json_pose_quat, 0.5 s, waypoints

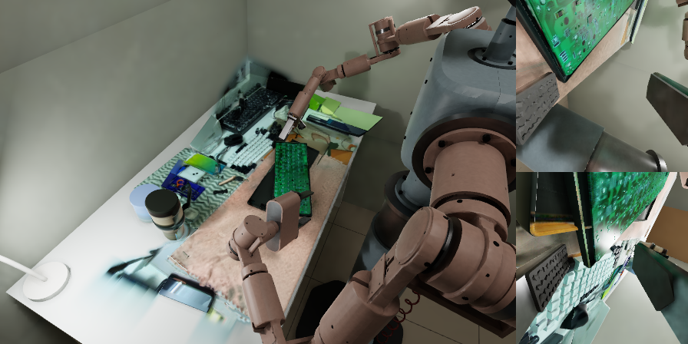R 495 -272 44, 13 85 -52, -23 53 81, 60. L 282 34 61, -24 -90 -36, 15 -40 90, 82. Camera 137 677 822, 32 -65 -69, -90 -44 0
{"right": {"position": [0.495, -0.272, 0.044], "rotation": [0.113, -0.073, 0.868, 0.477], "gripper": 0.060}, "left": {"position": [0.282, 0.034, 0.061], "rotation": [0.547, 0.824, -0.007, -0.144], "gripper": 0.082}}

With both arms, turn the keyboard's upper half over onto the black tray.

{"right": {"position": [0.496, -0.272, 0.043], "rotation": [0.113, -0.077, 0.868, 0.478]}, "left": {"position": [0.282, 0.034, 0.058], "rotation": [0.546, 0.825, -0.006, -0.145]}}
